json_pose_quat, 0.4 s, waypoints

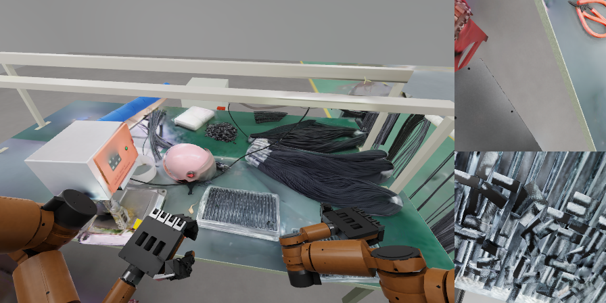R 496 -483 29, -5 -13 -99, 35 92 -14, 41, tips -95 -76 146, -99 -118 150, -75 -136 148, -37 -90 42, -19 -109 35. L 397 115 159, 17 -37 -92, 98 17 11, 41, tips -94 77 146, -98 118 149, -73 135 148, -37 90 43, -18 109 35. Base. Head 0 39. Camera 95 -1 787, 78 0 -63, 0 -100 0
{"right": {"position": [0.496, -0.483, 0.029], "rotation": [0.011, -0.181, -0.981, 0.071], "gripper": 0.041, "thumb": [-0.095, -0.076, 0.146], "index": [-0.099, -0.118, 0.150], "middle": [-0.075, -0.136, 0.148], "ring": [-0.037, -0.090, 0.042], "little": [-0.019, -0.109, 0.035]}, "left": {"position": [0.397, 0.115, 0.159], "rotation": [0.187, 0.640, 0.740, -0.086], "gripper": 0.041, "thumb": [-0.094, 0.077, 0.146], "index": [-0.098, 0.118, 0.149], "middle": [-0.073, 0.135, 0.148], "ring": [-0.037, 0.090, 0.043], "little": [-0.018, 0.109, 0.035]}, "base": [0.000, 0.000, 0.000], "head": [0.000, 0.684]}

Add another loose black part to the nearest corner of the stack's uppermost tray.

{"right": {"position": [0.495, -0.485, 0.021], "rotation": [0.010, -0.181, -0.981, 0.070], "index": [-0.098, -0.118, 0.150], "ring": [-0.038, -0.091, 0.042]}, "left": {"rotation": [0.186, 0.640, 0.741, -0.086], "gripper": 0.040, "thumb": [-0.095, 0.077, 0.146], "ring": [-0.037, 0.091, 0.043]}}
